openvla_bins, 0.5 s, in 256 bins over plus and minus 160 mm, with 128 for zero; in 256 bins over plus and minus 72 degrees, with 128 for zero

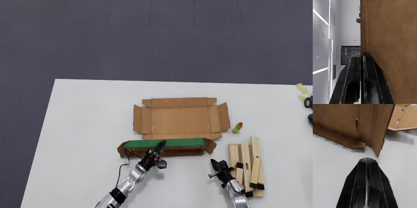R 257 263 1083, -38 -50 78, 90 -38 20, 0. L 32 167 1014, 63 -69 36, 2 48 88, 3. Camera 1137, -2 -45 -89

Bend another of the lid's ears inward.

114 125 155 125 131 129 0 128 128 128 128 128 128 0
